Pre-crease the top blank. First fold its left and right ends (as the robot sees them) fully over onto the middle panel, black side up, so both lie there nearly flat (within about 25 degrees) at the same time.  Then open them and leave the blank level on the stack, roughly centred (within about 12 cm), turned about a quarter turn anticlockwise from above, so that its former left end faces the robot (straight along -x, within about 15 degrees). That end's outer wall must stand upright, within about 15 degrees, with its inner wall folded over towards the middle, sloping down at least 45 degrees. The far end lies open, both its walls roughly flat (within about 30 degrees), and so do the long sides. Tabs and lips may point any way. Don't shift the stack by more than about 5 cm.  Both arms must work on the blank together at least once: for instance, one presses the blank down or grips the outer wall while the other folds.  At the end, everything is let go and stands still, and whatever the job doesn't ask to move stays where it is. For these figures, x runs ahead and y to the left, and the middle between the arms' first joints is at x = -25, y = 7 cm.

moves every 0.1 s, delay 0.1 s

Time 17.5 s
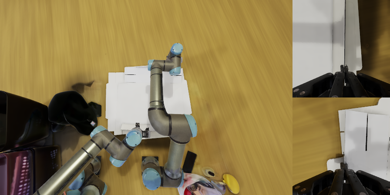C578 R549741375499600509499509400002 L485720235501600502498502400003

R500516507 L500504504
R501512506 L499503502
R501506502 L499501501
R501502501
hold
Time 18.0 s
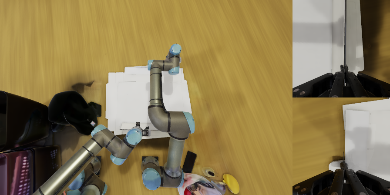C578 R549747378499600509499509400003 L485722236501600502498502400003

hold
L498500505497500501497
L498500510494500501497
L499500521488500501497
L500501528484500500497
L500502537478500500497
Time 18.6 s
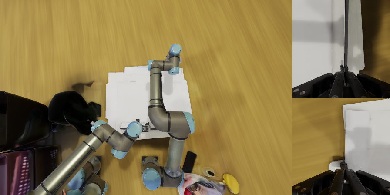C578 R549747378499600509499509400002 L485722241500600492498492400003

L500503539476500500497
L500507540474500500497
L500512537475500500497
L500521530476500500497
L500528524478500501497
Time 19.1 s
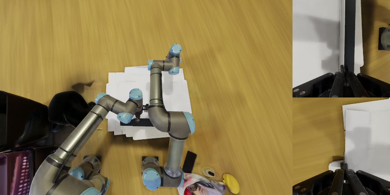C578 R549747378499600508498508400002 L485725258499589455498455411003

L500532514480500501497
L500533509482500500497
L500530501485500500497
L500528498488500500497
L500521493491500500497
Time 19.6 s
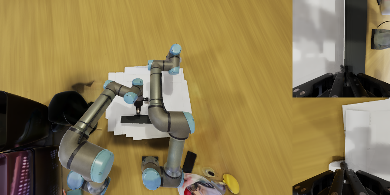C578 R549747378499600508498508400002 L485738263499574432499432426003

L500518491493500500497
L500512491497500500497
L500510491
L500507493
L500504495
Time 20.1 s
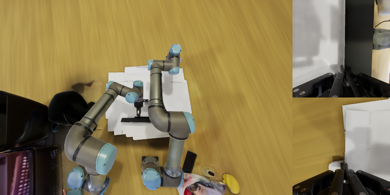C578 R549747378499600508498508400002 L485746259499567426499426433003

L500502498
hold
hold
hold
R500500500500500500520 L500501500500500500514
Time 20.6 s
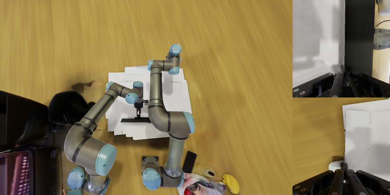C578 R549747378499600508498508400002 L485746258499567426499426433003

R500500500500500500520 L500500500500500500512
R500498500500500500523 L501499501500500500512
R500496500500500500510 L500497502
R500488500500500500508 L500492508
R500479501 L500487513
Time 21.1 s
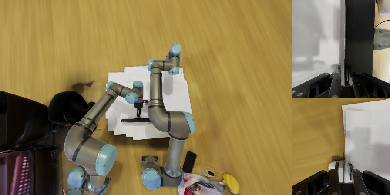C578 R549747377499600508499508400025 L485746259499567426499426433015

R501466499500501500514 L499477521500500500507
R502459497500501500510 L497470524500500500507
R506453494500500500519 L490462525500500500520
R509453492501500500510 L484459524500500500513
R513454490501500500509 L473457519500500500522
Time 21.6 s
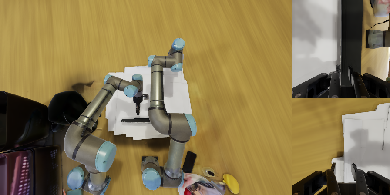C578 R551731376499600508498508400045 L483733268499567426499426433029

R514456488 L467457516500500500510
R515464487 L465463510500500500515
R514469488 L468468508500500500505
R510480492 L477478504
R506486495 L484485503
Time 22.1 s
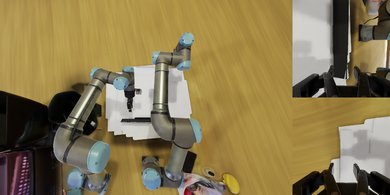C578 R556715371500600509498509400050 L470718274498567425499425433051

R502493498 L493493501
R501496499 L497496501
L500498500
hold
hold
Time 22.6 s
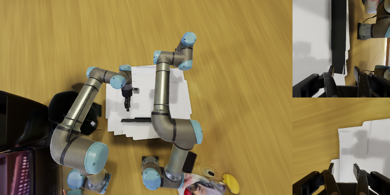C578 R558712370500600509498509400050 L466715275499567425499425433050

hold
hold
hold
hold
hold
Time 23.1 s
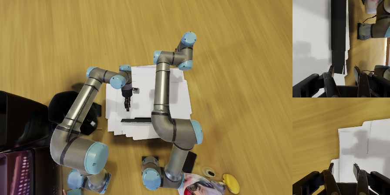C578 R558712370499600509498509400050 L466714275499567426499425433050

hold
hold
hold
hold
hold
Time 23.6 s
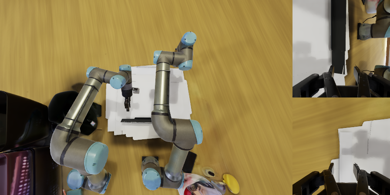C578 R558712370499600509498509400050 L466714275499567426499426433050

done
